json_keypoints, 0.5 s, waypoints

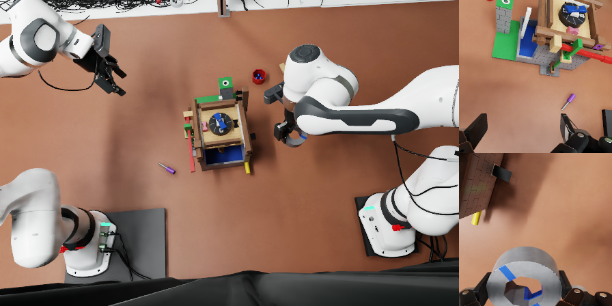R 234 -196 232, -17 -8 -98, 48 -88 -1, 81. L 433 351 275, -20 -50 -84, -95 -10 28, 88. Camera -165 28 1171, 35 -1 -94, -6 -100 -1
{"right": {"points": [254.6, -187.4, 350.0, 210.5, -152.2, 232.7, 258.4, -240.7, 231.3]}, "left": {"points": [457.1, 411.1, 376.0, 381.8, 345.3, 290.4, 485.0, 356.5, 259.6]}}

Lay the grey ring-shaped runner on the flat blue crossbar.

{"right": {"points": [312.0, 6.9, 398.9, 283.6, 36.4, 282.1, 284.9, -23.9, 282.1]}, "left": {"points": [457.1, 410.9, 376.0, 381.7, 345.1, 290.5, 485.0, 356.2, 259.5]}}
